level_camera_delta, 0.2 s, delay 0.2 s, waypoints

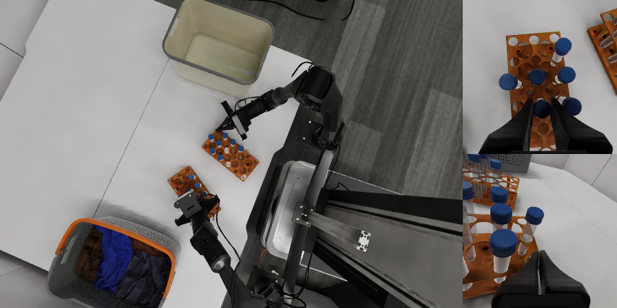R -34 962 216, -83 40 -38, -51 -28 81, 0. L -119 924 -56, -25 88 41, 86 0 51, 20. Camera 1033, 1 99 12, 100 -1 0

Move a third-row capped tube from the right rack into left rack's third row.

R505510500501500495500 L502505498499500500510
